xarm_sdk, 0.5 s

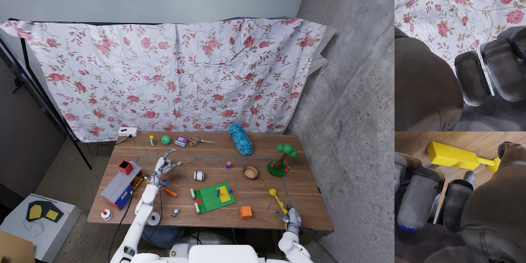R 367 -436 52, 52 24 -82, -33 94 7, 42, tips -60 -143 231, -59 -195 231, -26 -142 131, -7 -150 124, 12 -154 121. L 619 178 224, 34 -94 -1, 93 34 -17, 95, tips -65 113 226, -70 226 224, -20 146 129, -1 149 124, 18 153 119. Camera -65 66 1251, 66 -1 -75, 0 -100 0
right.set_servo_cartesian([367.0, -435.8, 52.4, 175.3, 34.4, -163.2])
right.set_gripper_position(368)
right.move_thumb(-59.8, -143.0, 230.8)
right.move_index(-58.7, -194.9, 231.1)
right.move_middle(-25.6, -142.5, 130.9)
right.move_ring(-6.9, -150.4, 123.7)
right.move_little(12.2, -154.4, 120.7)
left.set_servo_cartesian([618.6, 177.6, 223.6, -93.6, 80.4, -163.5])
left.set_gripper_position(850)
left.move_thumb(-65.5, 112.6, 226.4)
left.move_index(-69.6, 226.2, 223.6)
left.move_middle(-20.4, 145.7, 129.2)
left.move_ring(-1.1, 148.9, 123.6)
left.move_little(18.0, 153.4, 118.6)

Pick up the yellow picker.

right.set_servo_cartesian([346.3, -453.5, 45.4, 178.4, 31.6, -163.4])
right.set_gripper_position(367)
